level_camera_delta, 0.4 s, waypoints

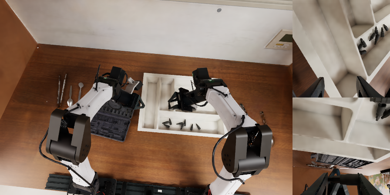R 127 721 302, -66 75 3, 6 9 -99, 34. L -17 741 306, 66 75 -5, 67 -62 -40, 36. Camera 845, 2 90 43, 100 -2 0

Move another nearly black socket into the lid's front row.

R454484505498491524494 L528457499488465477499
